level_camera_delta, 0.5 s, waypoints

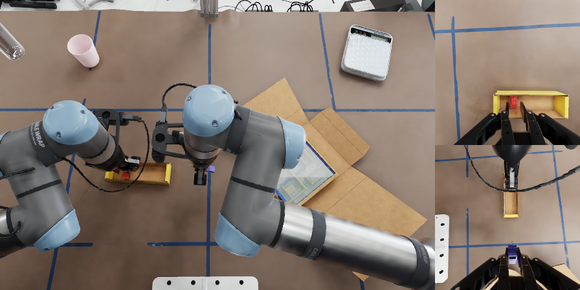R -36 677 194, -8 100 0, 5 1 100, 22. L -252 751 204, 0 100 0, 100 0 -5, 30. Camera 792, 1 94 35, 100 -1 0

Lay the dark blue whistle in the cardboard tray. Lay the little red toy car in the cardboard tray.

R449510503500500500478 L458449502501500500470
